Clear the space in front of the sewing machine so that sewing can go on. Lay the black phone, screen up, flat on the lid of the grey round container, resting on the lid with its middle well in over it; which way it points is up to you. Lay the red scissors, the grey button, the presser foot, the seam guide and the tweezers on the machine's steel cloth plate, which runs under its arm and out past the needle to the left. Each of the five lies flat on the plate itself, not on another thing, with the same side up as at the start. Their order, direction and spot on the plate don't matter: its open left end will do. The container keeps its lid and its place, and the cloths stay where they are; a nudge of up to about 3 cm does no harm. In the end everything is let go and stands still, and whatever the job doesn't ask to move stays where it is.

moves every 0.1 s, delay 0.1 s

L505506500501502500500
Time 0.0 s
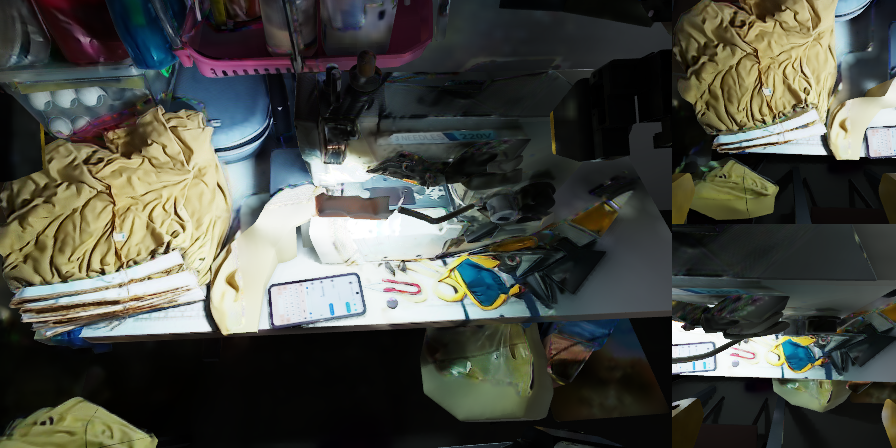C561 R564567308496587548600500509094 L426568300495587549600501509094

L510512500502504500500
L518518499503508501500
L525519497505511501500
L528521496506512501495
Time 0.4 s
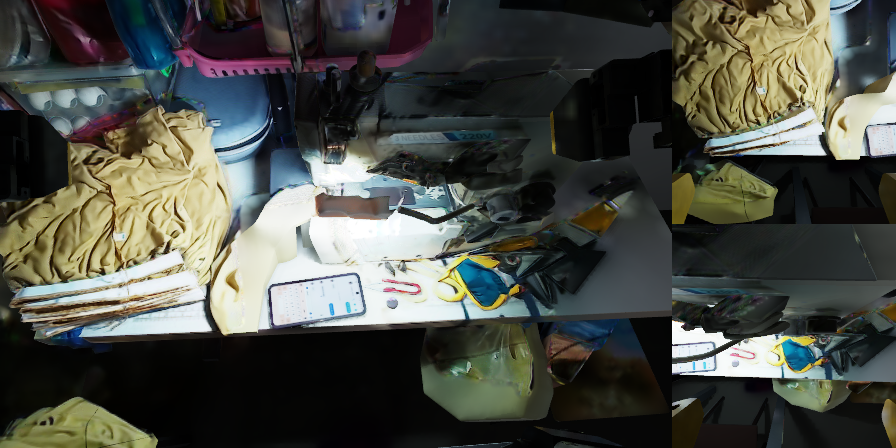C561 R564567308496587548600500509094 L428574300497587549600501505094

L528523496507513501495
L529525497506513501491
L529525497506514500493
L529525497505514500490
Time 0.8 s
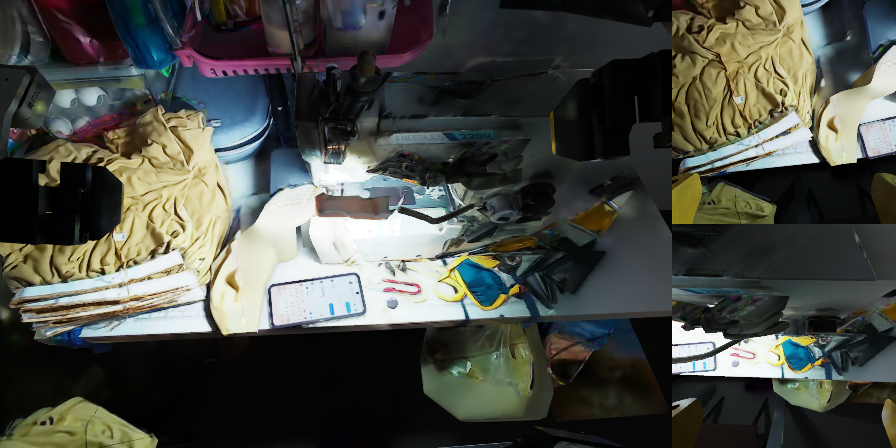C561 R564567308496587548600500509094 L437584300502584554600503493085

L529525497505514500493
L531525498506514499490
L530525498506514499493
L530525497505514499490
